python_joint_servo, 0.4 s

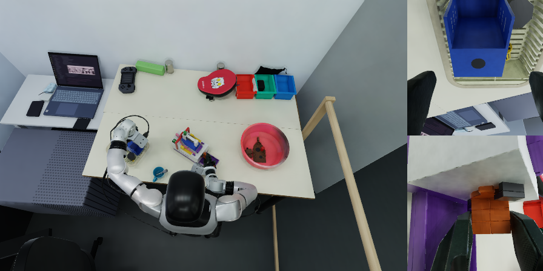R joints -34 -37 77 -32 14 69 -42, 297 -53 46, 91 21 -35, 40 -26 88, 29. L joints -81 72 -75 40 12 -32 -82, 327 328 137, 12 22 -97, -90 44 -1, 73. Camera -127 -45 1083, 47 1 -88, 6 -100 2
right.servo_j([-0.596, -0.654, 1.342, -0.559, 0.236, 1.197, -0.736])
right.gripper.move(0.029)
left.servo_j([-1.407, 1.256, -1.315, 0.692, 0.214, -0.562, -1.437])
left.gripper.move(0.073)

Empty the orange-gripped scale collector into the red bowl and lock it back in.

right.servo_j([-0.530, -0.748, 1.427, -0.596, 0.150, 1.162, -0.835])
right.gripper.move(0.016)
